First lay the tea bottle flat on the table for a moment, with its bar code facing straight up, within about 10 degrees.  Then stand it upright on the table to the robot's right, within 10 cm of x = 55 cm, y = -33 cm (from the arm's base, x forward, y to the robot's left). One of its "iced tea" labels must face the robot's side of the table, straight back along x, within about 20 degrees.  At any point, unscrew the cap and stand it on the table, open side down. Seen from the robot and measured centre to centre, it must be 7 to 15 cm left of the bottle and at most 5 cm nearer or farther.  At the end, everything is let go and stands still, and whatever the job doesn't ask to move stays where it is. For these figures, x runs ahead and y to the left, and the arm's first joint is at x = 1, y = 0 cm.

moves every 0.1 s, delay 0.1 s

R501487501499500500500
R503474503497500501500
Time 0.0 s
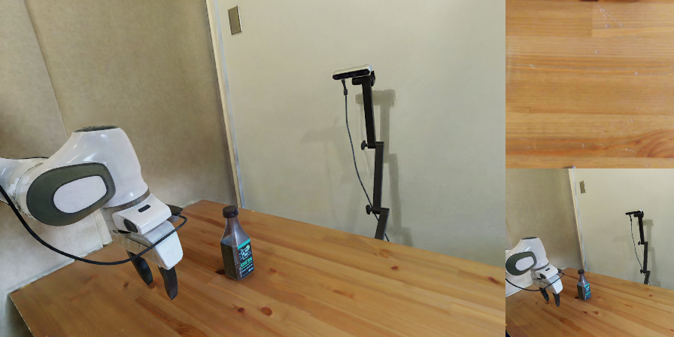C516 R439598369507599511579501439080e364499272

R507453506496500502500
R512436510495500503500
R521428517494500503500
R529427522494501503500
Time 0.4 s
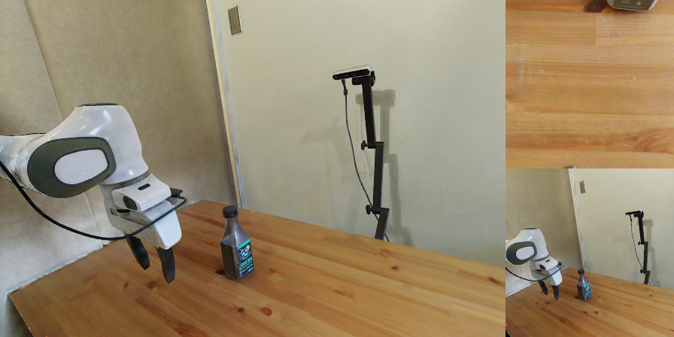C516 R439587371504600508579501439080e365498272

R541438531493501503500
R549448539493501503500
R552466543493501503500
R551478543494501503500
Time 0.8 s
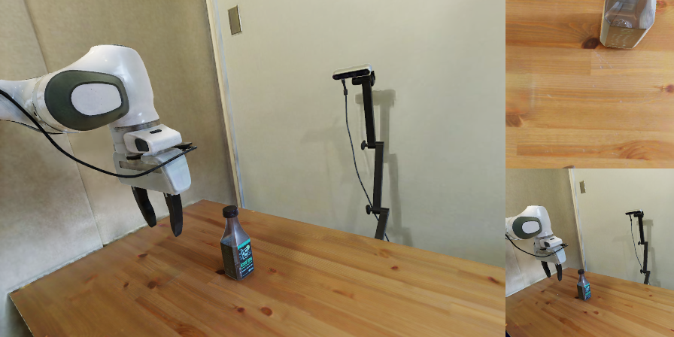C516 R446566378503600505580501440080e371498279

R548485541495501503500
R536490529496501502500
R532491525497501501500
R529491521
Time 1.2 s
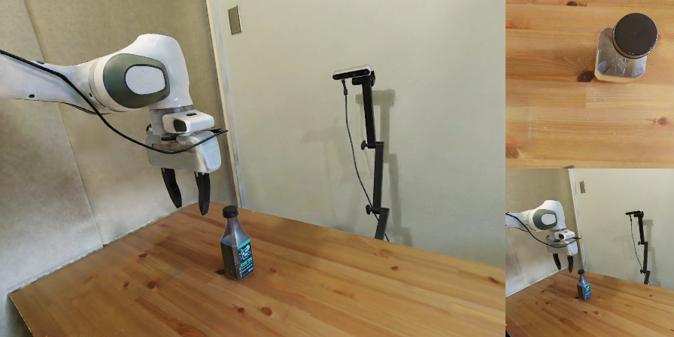C516 R458563389500600502580501439080e384498293

R527490519
R525491517
R521493513
R519494511
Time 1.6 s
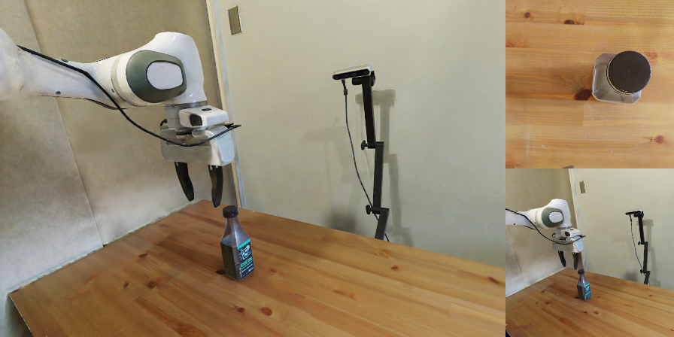C516 R464562395500600502580502439080e390500299

R517495509
R516495508
R515495507
R514495507
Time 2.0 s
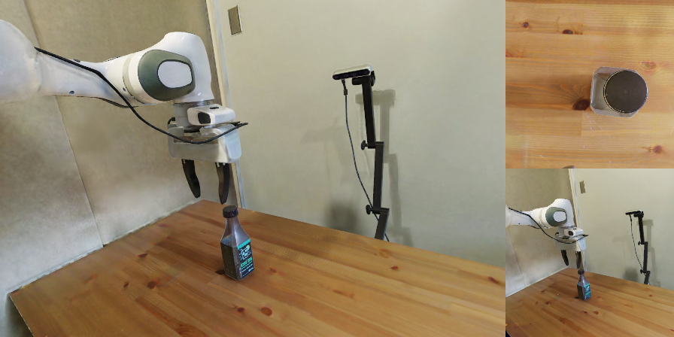C516 R467562398500600502580502439080e394502302

R514495507
R513496506
R511496504
R509496502
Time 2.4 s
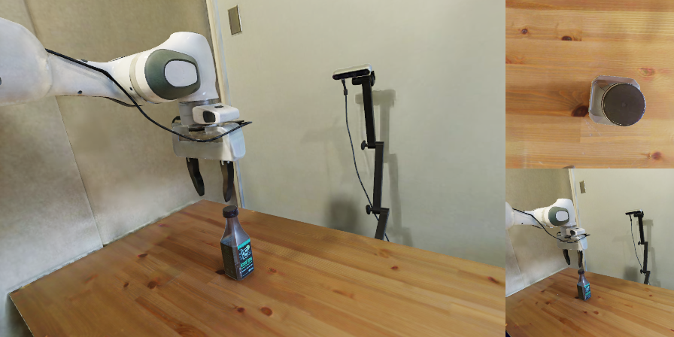C516 R469562400499600502580502439080e396503304

R507496500
R507495499
R505496500
R504498501
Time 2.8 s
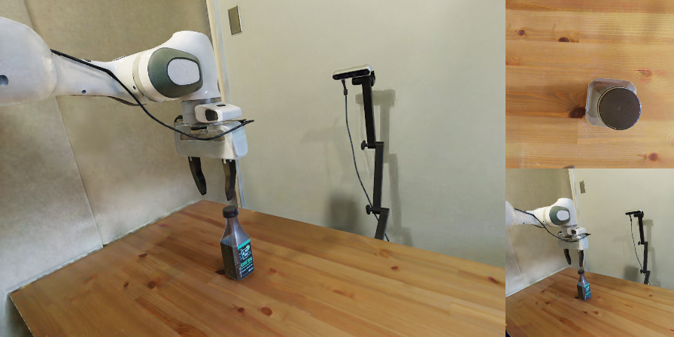C516 R470561400500600501579501439080e397503305

R502500501
hold
hold
hold
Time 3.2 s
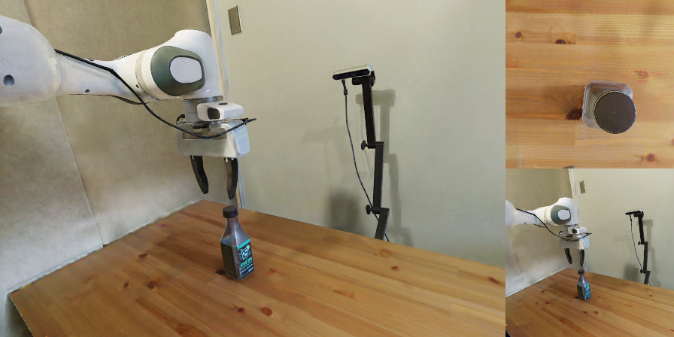C516 R472561400500600500579500439080e398504306

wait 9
R505506508
R510514518
R512523522
R514529525
R514530524
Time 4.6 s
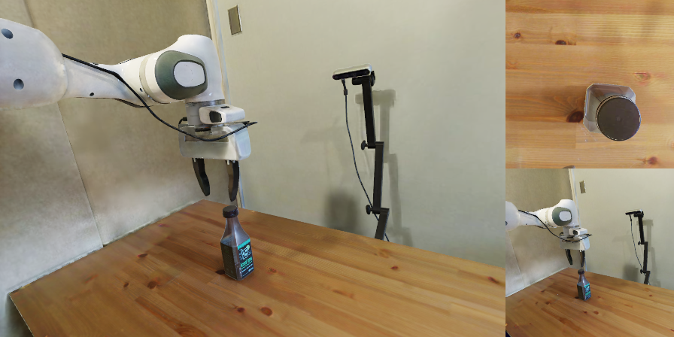C516 R472564402500600499579500439080e399505308

R512526521
R509516516
R506512512
R505510510
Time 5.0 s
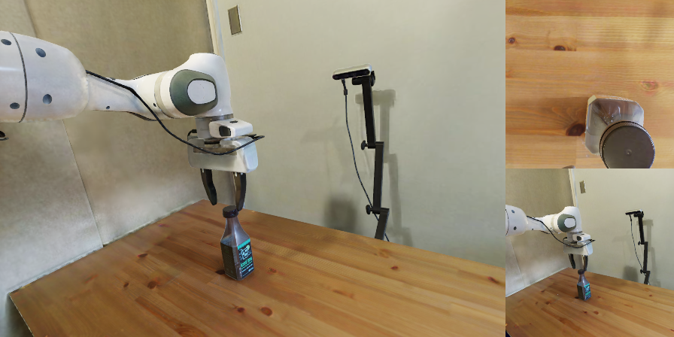C516 R475572406499600499579500439080e402507311

R504511509
R503513508
R503515507
R502516506
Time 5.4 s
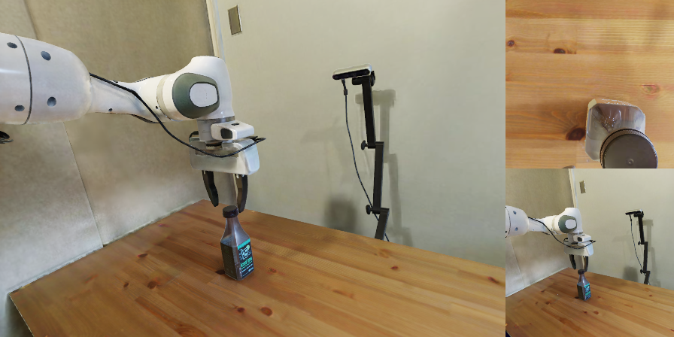C516 R475573407499600499579500439080e403508312

R501516505
R501513504
R500510504
R500508504
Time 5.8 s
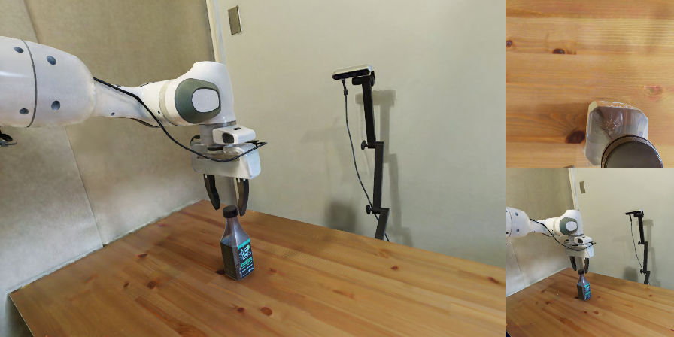C516 R476575407499600499579501439080e403508312

R501507504
R501507504
R501507504
R500506503
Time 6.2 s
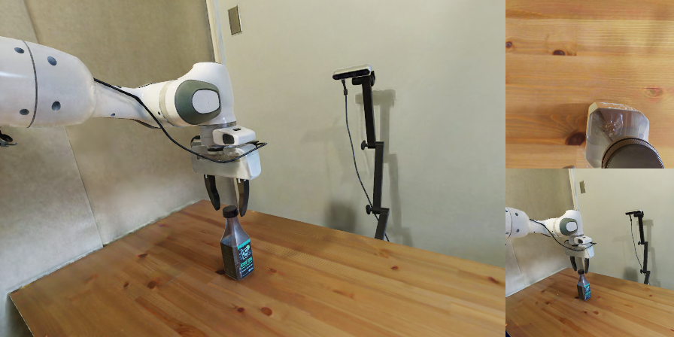C516 R476576408499600500579501439080e403508312

R499504501
hold
hold
R500498499
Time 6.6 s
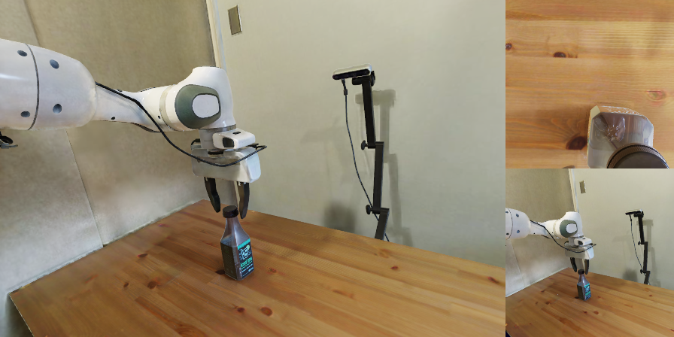C516 R476578408500600500579500439080e403508312

R500498499
R500498498
R500498498
R500498499
R500498499
R499498499
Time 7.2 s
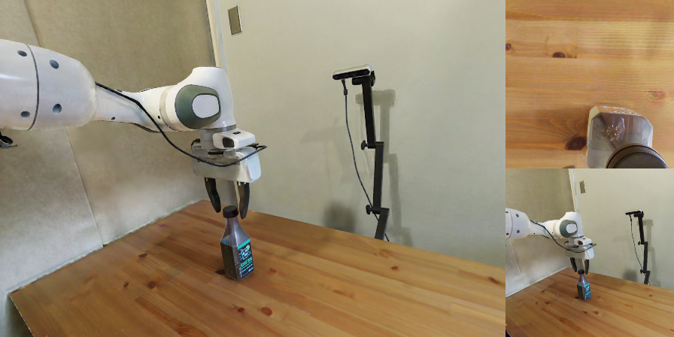C516 R476578408500600500579500439080e403508312

R499498499
hold
hold
hold
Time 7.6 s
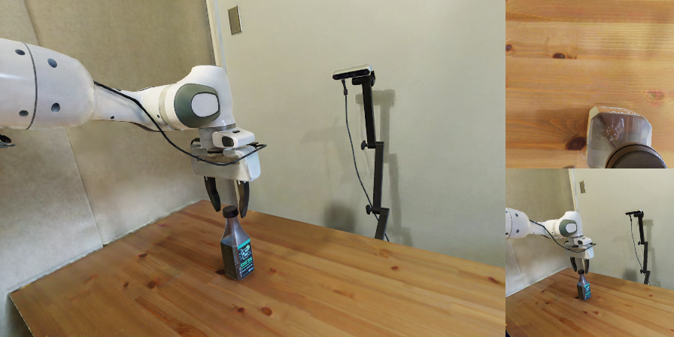C516 R476577408500600500579500439080e403508312

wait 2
R499501499499500500494
R499501499499500500494
R500500499499500500488
R500500499499500500488
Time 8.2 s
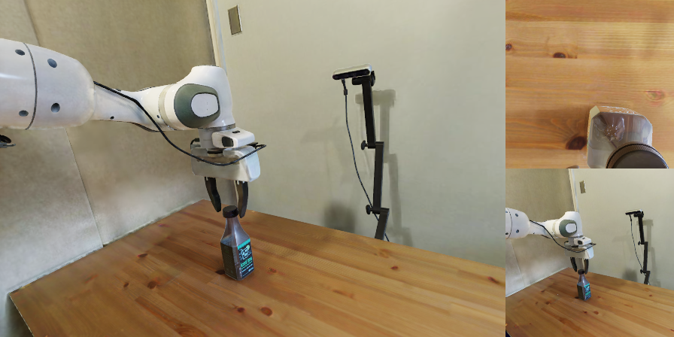C516 R476577408500600500579500439072e403508312

R500500499500500500488
R500500499500500500488
R500500500500500501488
R500500500500500501488
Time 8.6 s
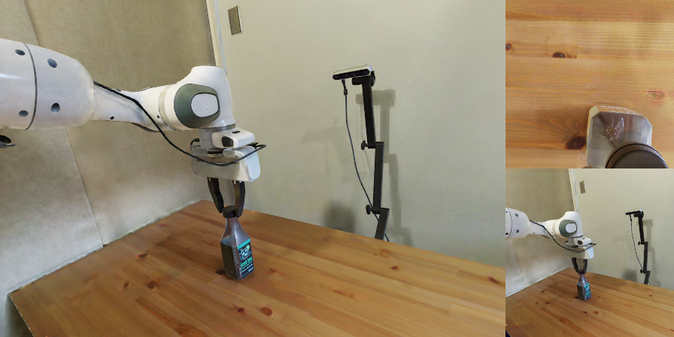C516 R476577408500600500579500439052e403508312

R500500500500500500488
R500500500500500500488
R500500500500500500488
R500500500500500500494
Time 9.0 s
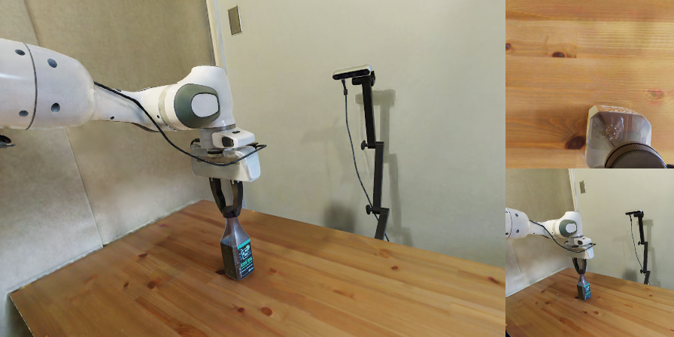C516 R476577408500600500579500439041e403508312

R500500500500500500494
R499487499500500500494
R498474497500500500504
R492466489
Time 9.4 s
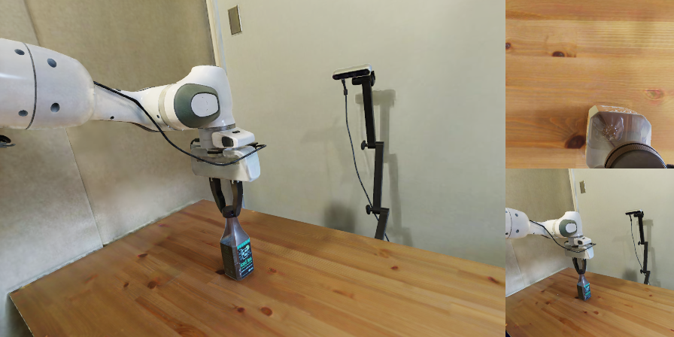C516 R476577408500600500579500439041e402508312

R487463482
R481472472501499500500
R476484465501498501500
R473495460
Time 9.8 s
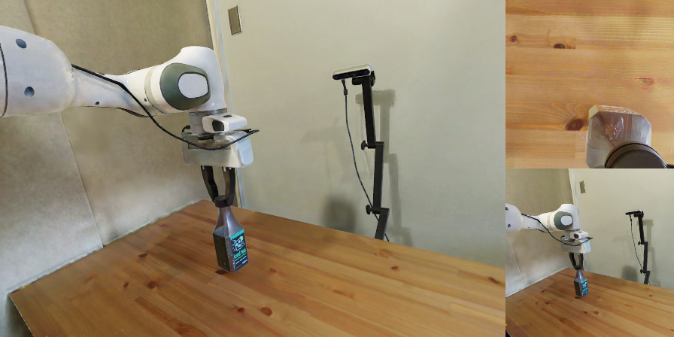C516 R472567403501600499579499439041e398505308

R470501457501497501500
R469502456502497501500
R469502458503496501500
R476501469504497501500
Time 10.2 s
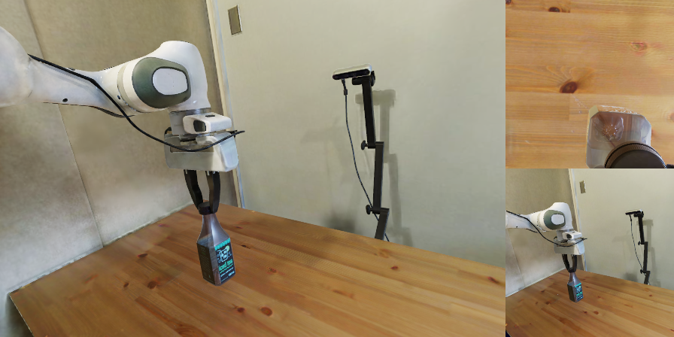C516 R464566390501600496580497440041e390500298

R477501470505497501500
R477501470505497501500
R475502466505497501500
R480501474505497501500
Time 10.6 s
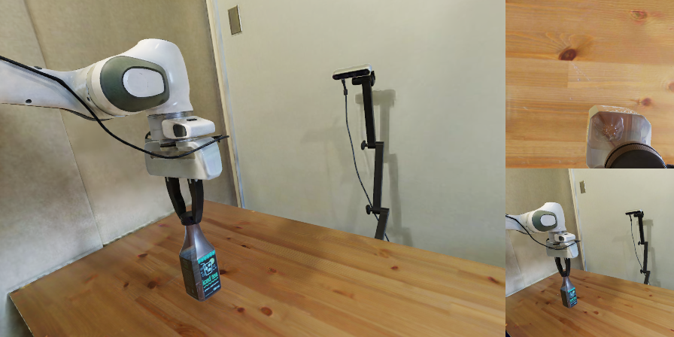C516 R457566379500600495581497441041e381498289

R479502473505497500500
R478503472505497500500
R480503476505497500500
R484510481506497500500
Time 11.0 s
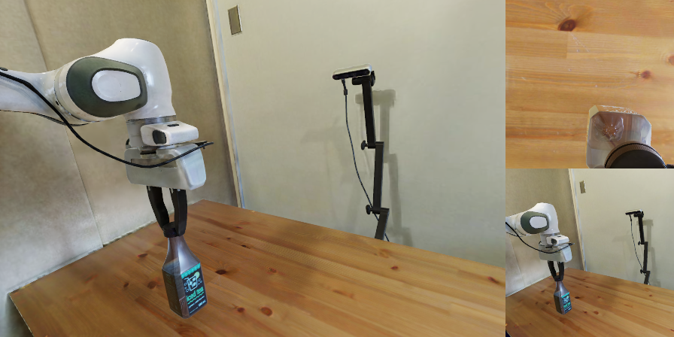C516 R451567371500600495581497442041e374497281

R488515488506498500500
R492519492505498501500
R495516497505498501500
R498513501505498501500
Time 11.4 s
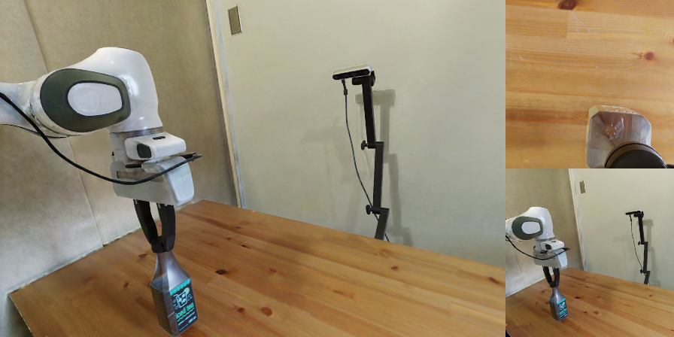C516 R446571364500600496582497442041e368498275

R500510504505498500500
R501508505505498500500
R501507506505498500500
R501507506505499500500
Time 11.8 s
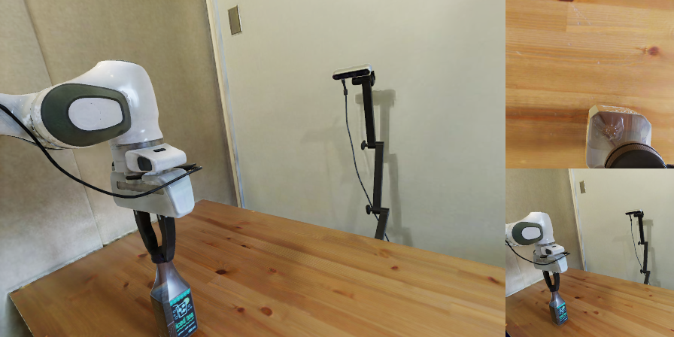C516 R446576363500600496582497443041e368498275

R501506506505499500500
R501506506505499500500
R500504505504499501500
R500504505504499501500
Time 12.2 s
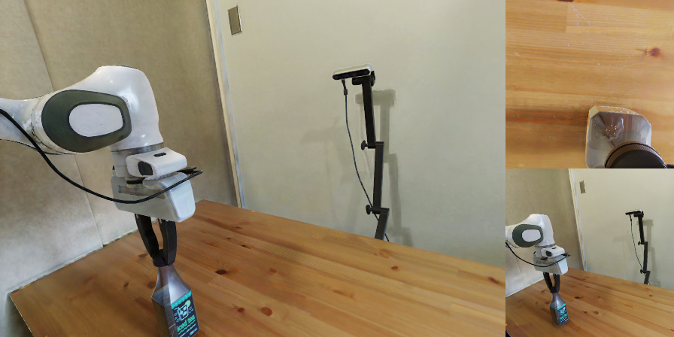C516 R446577363501600496582497443041e368498274

R500504505504499501500
R500504505504499501500
R500504505504499501500
R500504505504499501500
R500504504503499501500
R499504504
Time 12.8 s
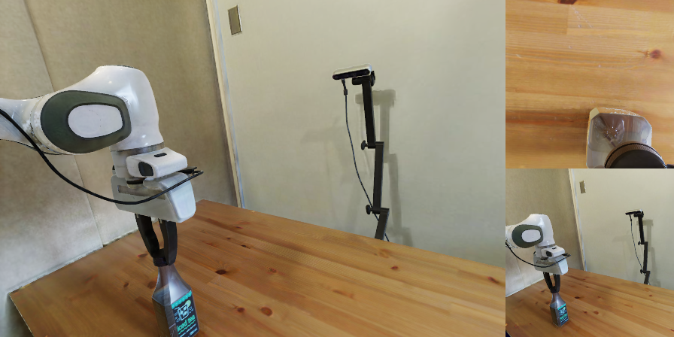C516 R446577363501600498582498443041e367498274

R498504504
R498504504
R498504504
R498504503
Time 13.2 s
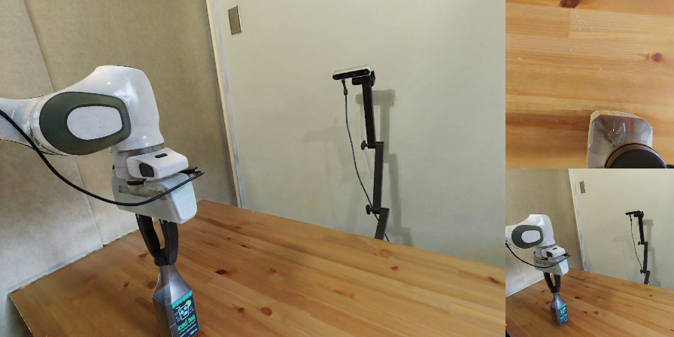C516 R447577364501600500582499443041e367498274

R497504502
R497504502
R497504502500489501500
R497504502500479501500
R497504502500460501500
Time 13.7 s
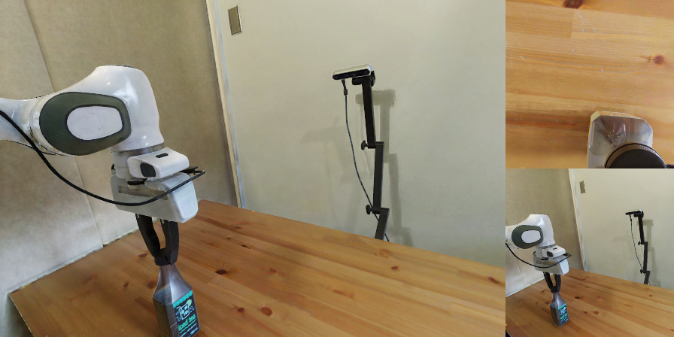C516 R447577364501600500585499448041e367498274

R497504502500444501500
R497504501499434501500
R497504501499430500500
R498504500498428499500
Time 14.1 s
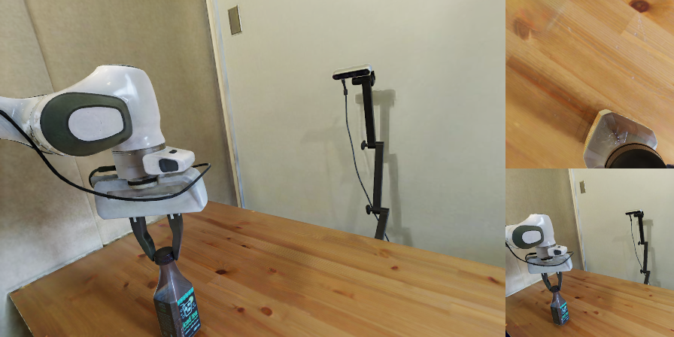C516 R447577364499600502600501502041e369498273

R498504499498427498500
R498504498497426497500
R499504498497426497500
R499505498497449498500
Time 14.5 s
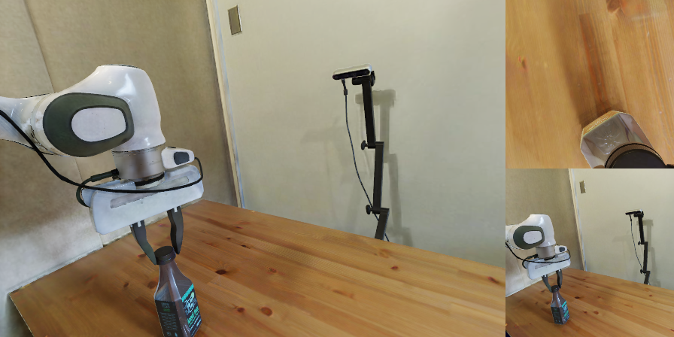C516 R446577365498600503570499572041e371498270

R500504497497472498500
R501501496497488498500
R501498496497494498500
R501493496497497498500
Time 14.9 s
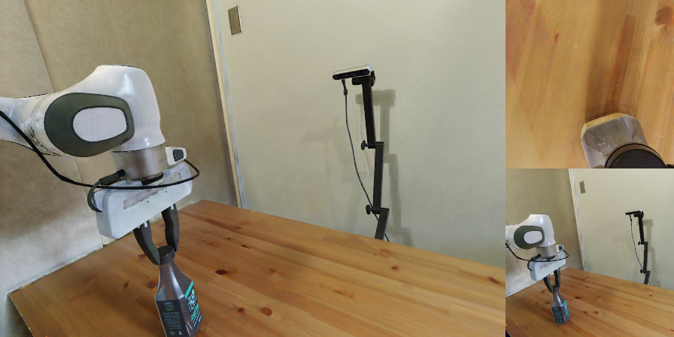C516 R446577365498600503543498590041e373498269

R501488496497498498500
R501480496496499498500
R502473496496499498500
R503465495496499498500
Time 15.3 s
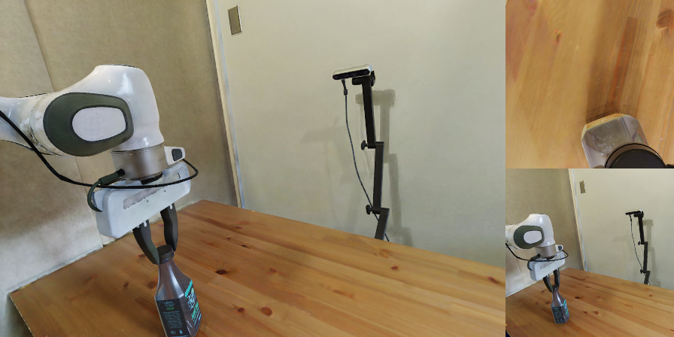C516 R445577365498600503542498591041e373498269

R504459496497499498500
R505465496497499498500
R505474496497500498500
R505482496496500498500
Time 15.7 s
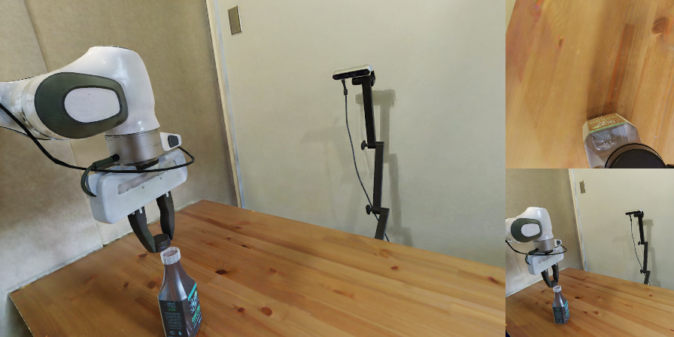C516 R445570365499600504541497591041e372498268

R504487496496500498500
R504487496496500498500
R504487496496500498500
R504488496496500499500
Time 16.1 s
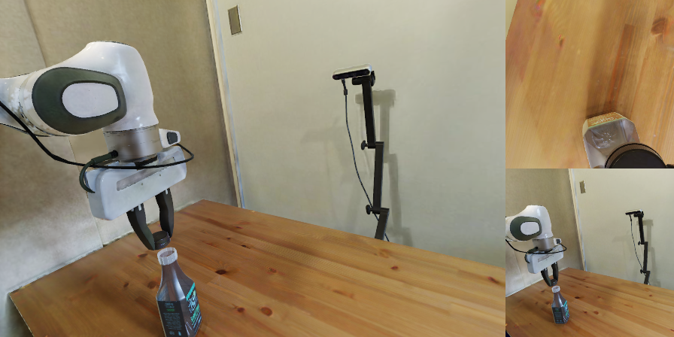C516 R445568365499600503541498591041e372498267

R504492498497501499500
R504497500
R503501501
R502503502
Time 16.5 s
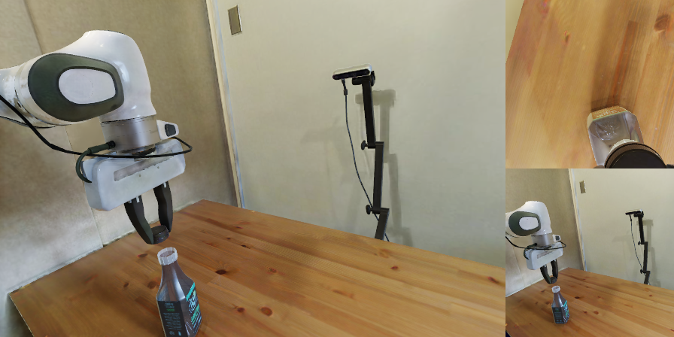C516 R445565364500600501541499591041e373498267

R502503502
R501503502
R501502502
hold
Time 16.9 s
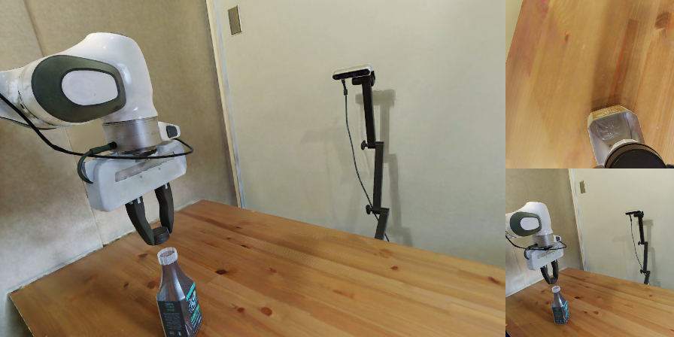C516 R446566364500600500541500591041e373498268

hold
hold
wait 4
R508501499500504500500
R517503499500508500500
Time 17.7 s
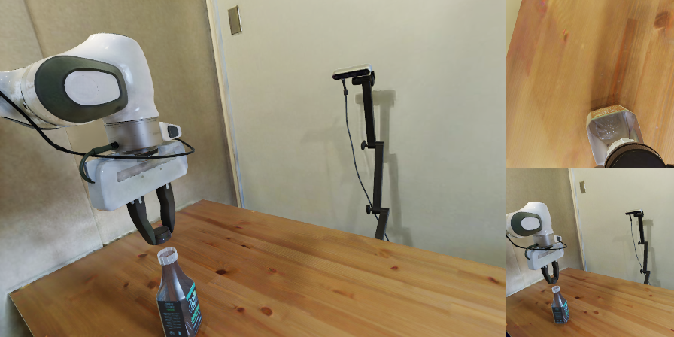C516 R446566364500600500542500591041e374498269

R532505499500515500500
R544508500500519500500
R539507501500515500500
R542510503500517499500
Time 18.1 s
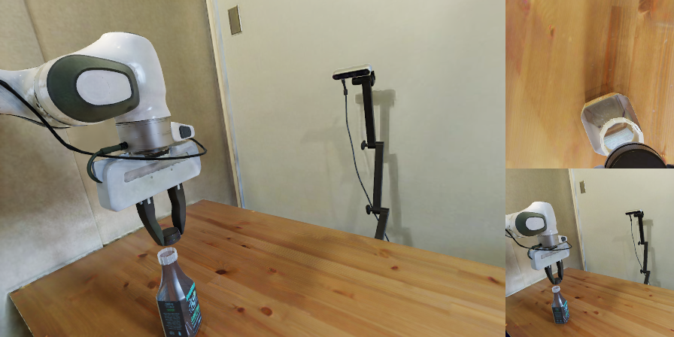C516 R453567363499600499554501584041e376498271

R544511504501519499500
R537509504501516499500
R539513503501517499500
R541516503501519500500
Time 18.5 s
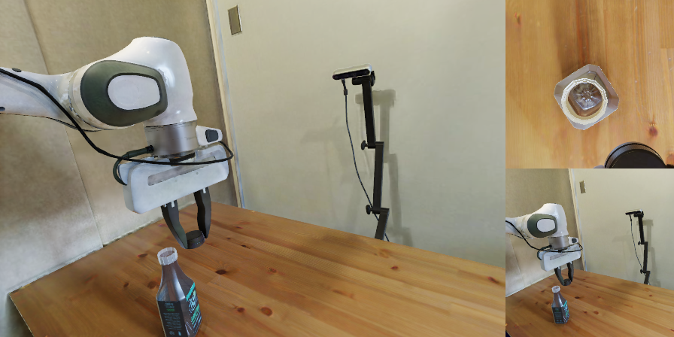C516 R463570363500600499568501574041e380497278

R536515503502517500500
R537519504502517500500
R538523505502519500500
R534522505503517501500
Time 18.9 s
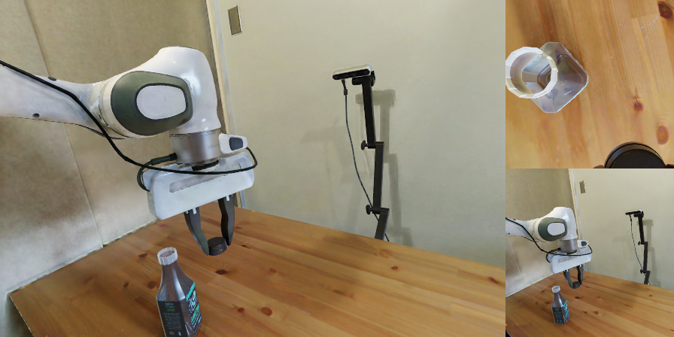C516 R474575362501600497580501560041e384498283

R534527505503517501500
R534531505503518501500
R533532505503518501500
R532535505504518501500
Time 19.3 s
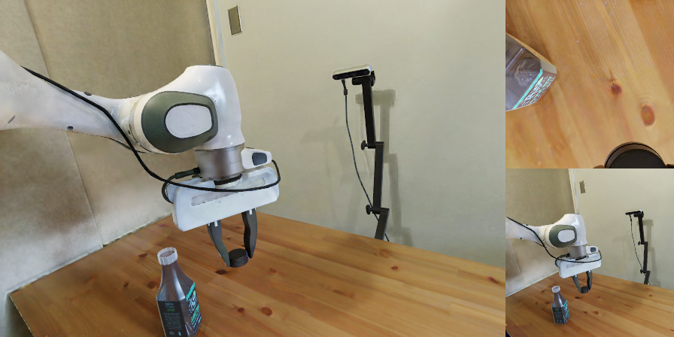C516 R483583362501600497589501545041e390499289

R532537505504518501500
R533538504504518500500
R525528504503513500500
R523529504503512500500
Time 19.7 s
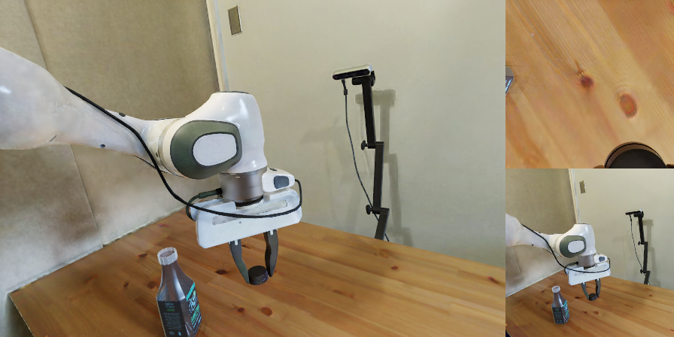C516 R491594362501600497596500530041e395501296

R523532505504513501500
R525537504504514501500
R523540502504512500500
R519539502503509500500
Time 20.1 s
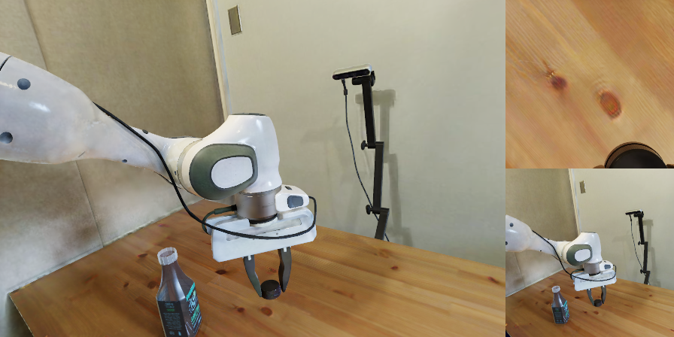C516 R497603362500600497598500518041e400503301

R514534503503507500500
R510527503504506500500
R507519502504505500500
R506515501504503500500
